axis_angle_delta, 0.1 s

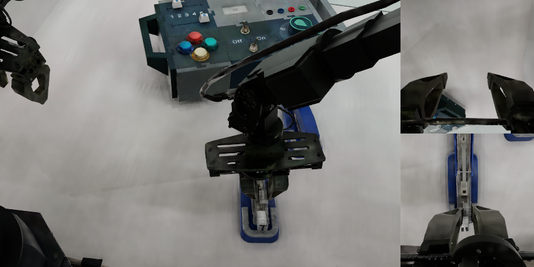R 184 -25 51, -5 -13 -99, 11 -99 12, 11. L 253 338 163, 18 -5 -98, 33 94 2, 68. Camera -104 37 567, 60 7 -80, 11 -99 0

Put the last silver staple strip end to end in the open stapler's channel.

right position: -0.2 -0.3 -0.6; rotation: -0.89 0.45 0.09 0.7; gripper: 0.5
left position: 0.0 0.0 0.0; rotation: 0.09 0.41 -0.91 0.1
